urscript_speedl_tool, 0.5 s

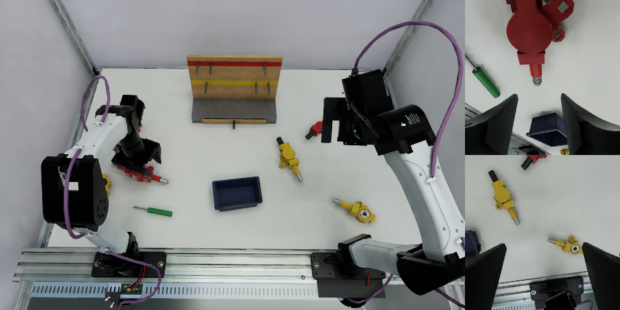R 277 640 425, 13 75 65, 99 -9 -10, 90. L -243 855 443, -2 100 2, 36 -1 93, 54. Camera 938, 0 87 50, 100 0 0

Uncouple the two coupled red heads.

speedl(in_tool([0.000, 0.000, 0.000, 0.00, 0.00, 0.00]), a=5) # right
rq_move(1) # right
speedl(in_tool([0.001, 0.003, 0.000, 0.00, 0.01, -0.01]), a=5) # left
rq_move(104) # left
